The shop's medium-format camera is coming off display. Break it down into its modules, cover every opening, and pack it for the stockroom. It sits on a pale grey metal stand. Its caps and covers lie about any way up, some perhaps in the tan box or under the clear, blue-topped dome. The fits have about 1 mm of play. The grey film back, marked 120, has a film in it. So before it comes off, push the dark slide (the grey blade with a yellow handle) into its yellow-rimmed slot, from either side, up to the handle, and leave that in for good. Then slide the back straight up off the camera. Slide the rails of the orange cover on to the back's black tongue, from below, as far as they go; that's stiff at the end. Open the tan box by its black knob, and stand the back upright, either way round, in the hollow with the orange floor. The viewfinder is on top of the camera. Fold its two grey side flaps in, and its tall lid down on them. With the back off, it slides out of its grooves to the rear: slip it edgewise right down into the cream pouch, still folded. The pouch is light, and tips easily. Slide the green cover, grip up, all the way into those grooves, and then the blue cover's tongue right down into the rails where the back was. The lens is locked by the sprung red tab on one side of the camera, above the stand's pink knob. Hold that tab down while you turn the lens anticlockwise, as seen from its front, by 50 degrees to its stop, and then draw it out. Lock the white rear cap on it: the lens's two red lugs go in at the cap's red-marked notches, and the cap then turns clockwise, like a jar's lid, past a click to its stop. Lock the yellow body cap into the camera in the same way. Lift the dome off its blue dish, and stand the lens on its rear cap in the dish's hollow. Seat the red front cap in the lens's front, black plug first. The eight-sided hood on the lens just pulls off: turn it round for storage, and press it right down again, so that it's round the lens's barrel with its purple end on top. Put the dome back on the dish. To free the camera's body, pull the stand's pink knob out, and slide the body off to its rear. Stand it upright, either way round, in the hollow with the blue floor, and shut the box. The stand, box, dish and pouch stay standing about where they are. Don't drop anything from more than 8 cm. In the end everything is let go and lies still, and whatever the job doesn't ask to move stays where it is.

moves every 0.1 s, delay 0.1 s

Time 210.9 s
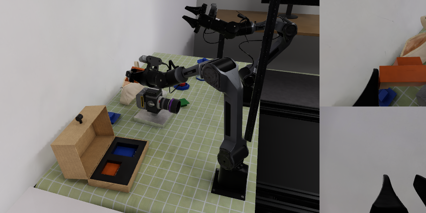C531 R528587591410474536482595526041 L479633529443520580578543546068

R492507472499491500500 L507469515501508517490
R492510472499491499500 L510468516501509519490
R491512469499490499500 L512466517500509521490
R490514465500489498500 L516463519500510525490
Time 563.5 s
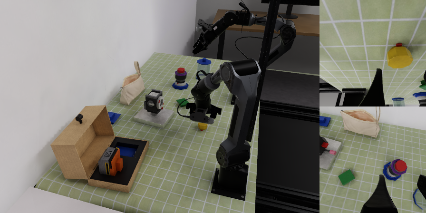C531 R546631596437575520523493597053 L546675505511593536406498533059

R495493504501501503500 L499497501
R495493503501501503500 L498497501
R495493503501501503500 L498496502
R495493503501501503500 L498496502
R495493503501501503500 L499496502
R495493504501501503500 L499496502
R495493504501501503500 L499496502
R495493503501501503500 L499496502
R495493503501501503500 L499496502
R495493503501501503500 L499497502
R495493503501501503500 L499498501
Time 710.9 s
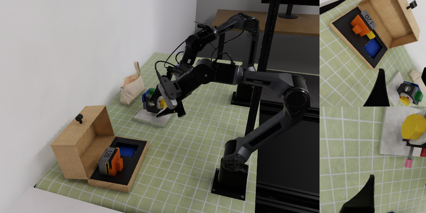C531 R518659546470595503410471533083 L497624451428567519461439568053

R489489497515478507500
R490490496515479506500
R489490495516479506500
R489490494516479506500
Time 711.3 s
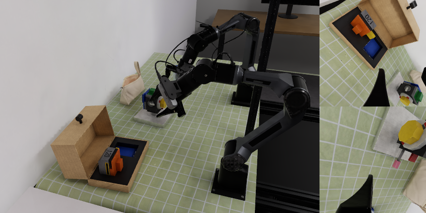C531 R514655544462592510408462506086 L497624451428567519461439568053

R489491494517479505500
R489491493517479505500
R489491493517480505500
R489491492517480505500
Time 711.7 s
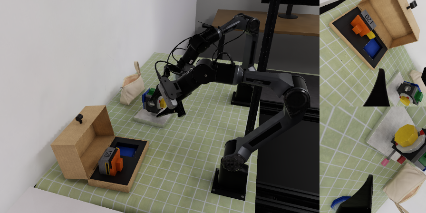C531 R511652541455588515411458481086 L497624451428567519461439568053

R489491491517480505500
R488491490518480505500
R488491489518480505500
R488492488518480505500
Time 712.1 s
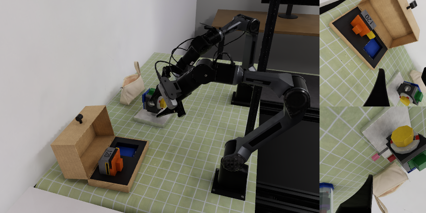C531 R507648537446582520422460452086 L497624451428567519461439568053

R489492487519480504500
R489493485519481504500
R489494484519481504500
R490498484519482503500
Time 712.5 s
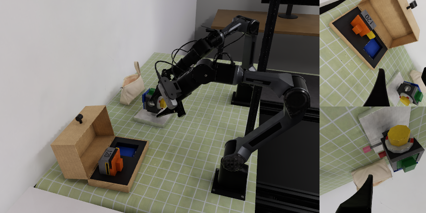C531 R504646532438575523436469430086 L497624451428567519461439568053

R490501483520482503500
R492506486517485501500
R494509489513489500500
R496509492509493499500
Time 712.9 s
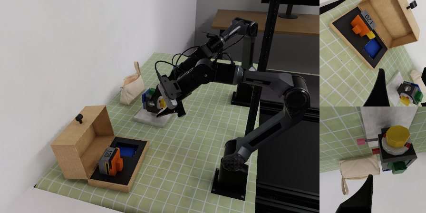C531 R502648527433570525450483415086 L497624451428567519461439568053

R496508493507495499500
R497508493506495499500
R497508494505495499500
R498508494506496499500
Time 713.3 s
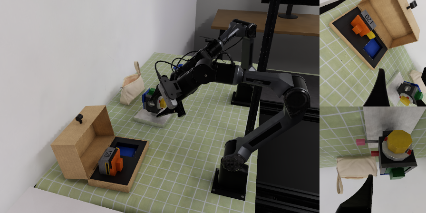C531 R502651526433569527454490412086 L497624451428567519461439568053

R498506494505496500500
R498503495503497500500
R498501497
R499500497
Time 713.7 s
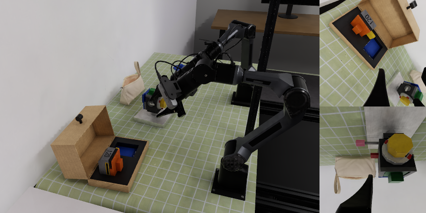C531 R501653525433569527457493410086 L497624451428567519461439568053

R499500497
R499500497
R499500497
R499500497
R499500497
R499500497
R499500498
hold
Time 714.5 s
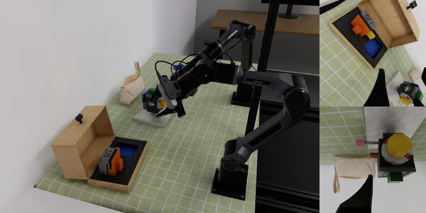C531 R501653524433569527457494410086 L497624451428567519461439568053

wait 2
R494507501
R489512502
R487514503
R489511504500500501500
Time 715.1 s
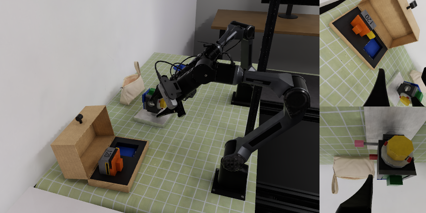C531 R500655524433569528458496409086 L497624451428567519461439568053

R490508505
R491507505
R491508506
R492508506
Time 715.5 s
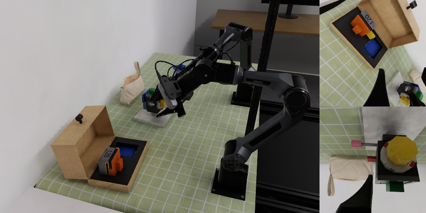C531 R497658525432568527460497409086 L497624451428567519461439568053

R492507505
R493507505
R493505505
R495503504
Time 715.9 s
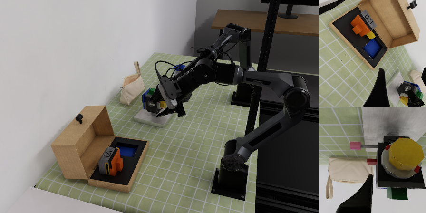C531 R495661526432568528460497409086 L497624451428567519461439568053

R497501504
R498500503
R498500503
R498500503
R498500503
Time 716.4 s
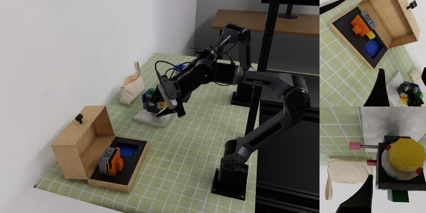C531 R495661526432568528460497409086 L497624451428567519461439568053

R498500503
R499500502
R499500502
hold
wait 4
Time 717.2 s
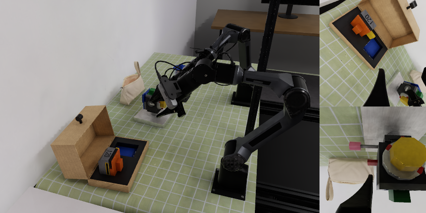C531 R494661526432568528459496409086 L497624451428567519461439568053

R500500500500500499460
R500500500500500499460
R500500500500500500460
R500500499500500500460
